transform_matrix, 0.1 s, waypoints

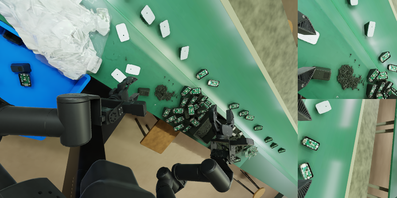R 483 -328 222, 80 23 -56, 28 -96 1, 108. L 298 57 107, 49 -47 -73, -71 -70 -2, 67. Camera 350 312 714, -9 -50 -86, 60 -72 35
right matrix: 0.530 0.282 0.799 0.483 0.168 -0.959 0.228 -0.328 0.831 0.013 -0.556 0.222; gripper: 0.108
left matrix: 0.500 -0.711 0.494 0.298 -0.530 -0.703 -0.475 0.057 0.685 -0.024 -0.728 0.107; gripper: 0.067

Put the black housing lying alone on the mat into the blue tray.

left matrix: 0.464 -0.780 0.420 0.286 -0.591 -0.626 -0.510 0.028 0.660 -0.012 -0.751 0.091; gripper: 0.066
